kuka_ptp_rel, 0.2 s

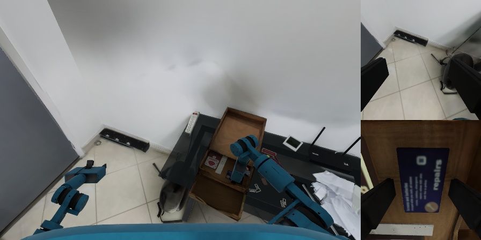R joints 131 -96 57 49 17 -88 -33, 504 -296 78, 0 0 -100, -88 47 0, 67. L joints -80 -89 104 -101 20 44 -23, 534 433 132, 76 4 -65, 3 -100 -2, 72. Torso joints 403. Base. Camera 61 -1 935, 71 0 -70, -1 -100 0

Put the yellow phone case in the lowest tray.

R: PTP_REL {A1 0.06, A2 0.02, A3 0.26, A4 2.44, A5 0.00, A6 -2.56, A7 0.00}
R: GRIP(66.7)
